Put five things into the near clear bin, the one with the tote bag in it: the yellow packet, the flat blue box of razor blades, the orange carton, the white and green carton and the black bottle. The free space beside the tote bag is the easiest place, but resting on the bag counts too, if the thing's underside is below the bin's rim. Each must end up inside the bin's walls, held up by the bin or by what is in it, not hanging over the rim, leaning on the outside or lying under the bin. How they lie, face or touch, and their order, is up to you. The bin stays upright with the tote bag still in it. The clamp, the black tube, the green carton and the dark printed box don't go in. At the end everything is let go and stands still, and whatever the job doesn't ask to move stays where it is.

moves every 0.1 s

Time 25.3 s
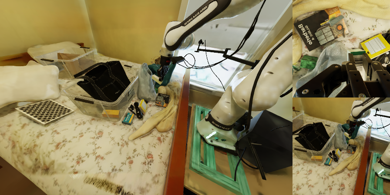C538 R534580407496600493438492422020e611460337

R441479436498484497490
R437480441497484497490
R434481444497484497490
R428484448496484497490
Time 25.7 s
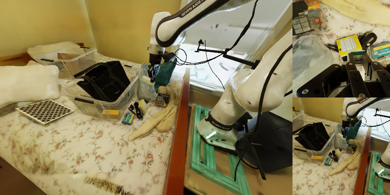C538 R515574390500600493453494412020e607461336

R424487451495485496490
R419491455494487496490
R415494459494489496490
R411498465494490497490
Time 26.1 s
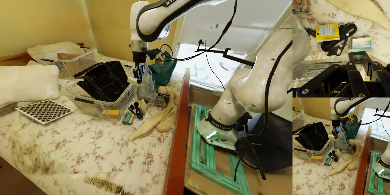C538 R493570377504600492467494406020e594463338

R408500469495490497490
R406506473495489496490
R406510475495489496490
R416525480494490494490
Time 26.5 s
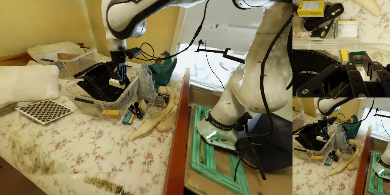C538 R468570369507599490478492403020e575471343

R427539485494491493490
R447555492494494492490
R463565497494495492490
R477570500494496492490
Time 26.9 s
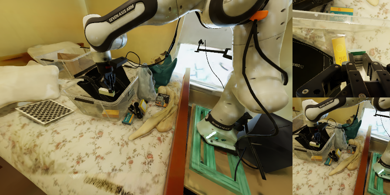C538 R453586367514598486481488402020e557485348

R485570500494497493490
R489565500494497493490
R491561500493497494490
R493552499494498496490
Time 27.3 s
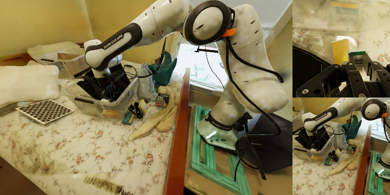C538 R452607368521596482482486403020e547498352

R495544498495498497490
R497538496496498499490
R497535495497499500490
R497531495497499502490
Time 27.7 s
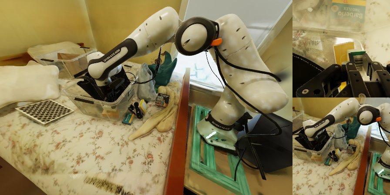C538 R452620368524595480482485403020e543506353

R497529495498499502490
R497523495498499502490
R498518495498499502490
R497511496498499502490
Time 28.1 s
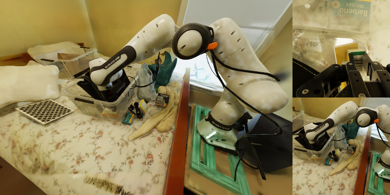C538 R453627368524595480481484403020e541509354

R497506496498499502490
R496502496498499502518
R496500496498499502518
R496500496498499502518
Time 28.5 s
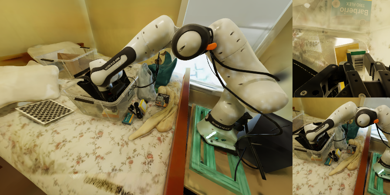C538 R453628368524595480482484403031e541509354

R497500496498499502511
R497500496498499502500
R498500496
R500500496
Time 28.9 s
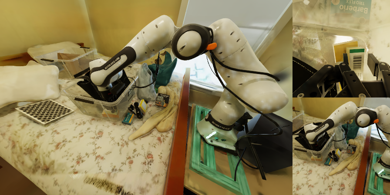C538 R452627368523595480483483403038e541509354

R501501497
R501501498
R502501499
R502501499
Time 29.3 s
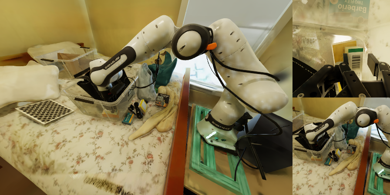C538 R451627367522595479483482403038e541509354

R502501499
hold
hold
hold
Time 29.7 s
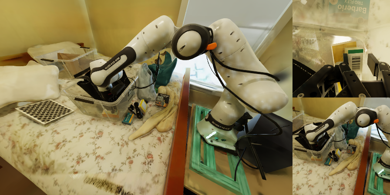C538 R452628367522595479483482403038e541509354

hold
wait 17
R498485501
R497471501
R496446500
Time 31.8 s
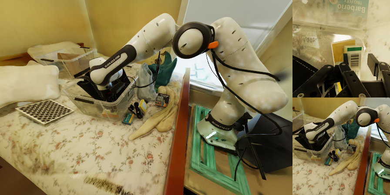C538 R451624368521596479483483403038e542507354

R497427499501500500500
R501413497502500502500
R504406496504501504500
R515407497506502505500
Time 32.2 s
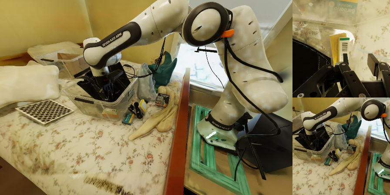C538 R448600368516597481485484402038e549496352

R526411498507502506500
R536432502507512504500
R543452507507522502500
R544474512507532500507
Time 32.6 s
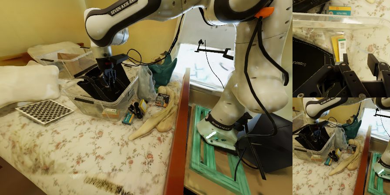C538 R455578368509599486474489404039e562480347

R543488514506538500507
R543497515505542500509
R544499514505543500500
R546499515505544500507
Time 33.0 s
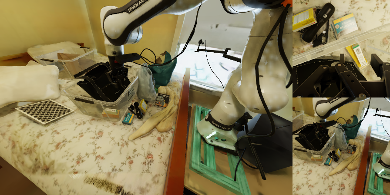C538 R468576373505599489438494422049e573472344

R547498514505544501500
R548497514505544502507
R548497514505544502500
R547497514505544501508
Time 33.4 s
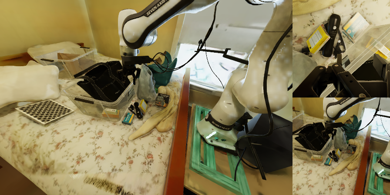C538 R483577378500600491410496456056e585466341

R545497514505544501505
R540500515506543501508
R536502515507543501500
R533511515506539501506
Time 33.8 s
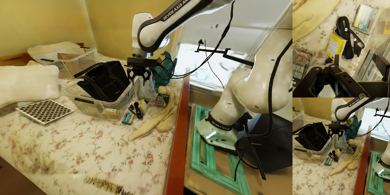C538 R496579381497600495400497498065e595462339

R531519516506535500500
R525541516505524500500
R518561515504514500500
R508576513503507500500
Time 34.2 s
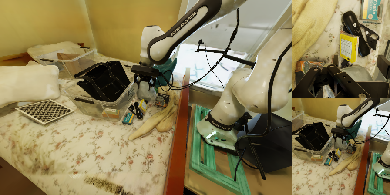C538 R505590383496600499402496522068e596462339

R499586511502503499500
R491581510
R487573510
R484548509
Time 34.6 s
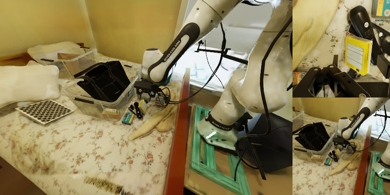C538 R508613384497600501403497524068e583467344

R483527508
R481509508
R481500508
R482498507
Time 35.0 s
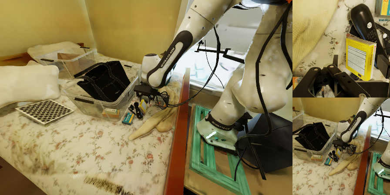C538 R508617384497600501403497524068e578469346

R484499506
R486501505
R491503504
R496504502
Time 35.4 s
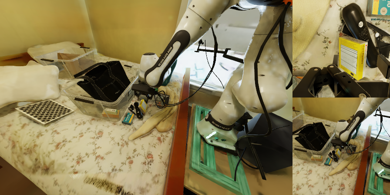C538 R504617386496600501403495524068e577470347

R500503501
hold
R502499499
R502498499
